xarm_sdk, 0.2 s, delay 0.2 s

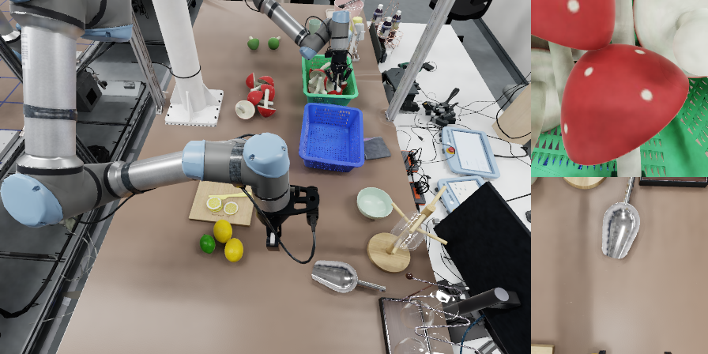R 434 -835 332, 10 -6 -99, -1 -100 5, 52. L 708 51 125, 9 -49 -87, 98 19 0, 19. Camera 420 -1130 1011, -3 57 -82, 100 6 1
right.set_servo_cartesian([434.4, -834.8, 332.1, 176.8, -5.5, -0.5])
right.set_gripper_position(504)
left.set_servo_cartesian([707.7, 50.9, 125.0, -179.7, 29.8, 101.1])
left.set_gripper_position(188)

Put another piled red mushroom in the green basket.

right.set_servo_cartesian([434.3, -834.7, 332.1, 176.9, -5.5, -0.6])
right.set_gripper_position(500)
left.set_servo_cartesian([705.5, 49.9, 132.9, -179.6, 30.1, 101.2])
left.set_gripper_position(500)
